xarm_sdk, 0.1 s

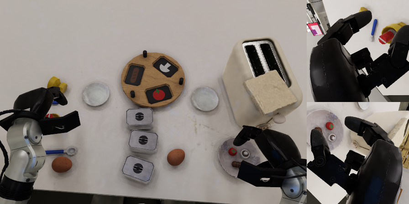R 207 -209 111, 0 40 -91, 99 15 7, 45, tips 3 58 132, 1 113 129, -40 44 61. L 296 252 95, 14 -26 -96, -99 -11 -12, 48, tips -5 -59 132, -6 -115 135, -41 -42 56. Camera 50 -8 677, 45 3 -89, 6 -100 0
right.set_servo_cartesian([206.6, -209.2, 111.5, 175.7, -23.5, 100.5])
right.set_gripper_position(411)
right.move_thumb(3.0, 57.8, 132.3)
right.move_index(0.6, 112.8, 128.5)
right.move_middle(-40.2, 44.5, 60.8)
left.set_servo_cartesian([296.1, 252.1, 94.7, -173.0, -15.5, -85.5])
left.set_gripper_position(435)
left.move_thumb(-4.7, -58.5, 132.1)
left.move_index(-6.3, -114.8, 135.2)
left.move_middle(-40.8, -41.8, 55.8)

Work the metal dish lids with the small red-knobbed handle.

right.set_servo_cartesian([197.4, -229.3, 114.2, 178.5, -17.5, 99.0])
right.set_gripper_position(323)
right.move_thumb(3.5, 60.6, 132.0)
right.move_index(1.2, 110.5, 128.2)
left.set_servo_cartesian([296.2, 274.0, 98.8, -175.1, -10.0, -83.5])
left.set_gripper_position(359)
left.move_thumb(-4.3, -60.5, 131.9)
left.move_index(-5.9, -112.9, 135.1)
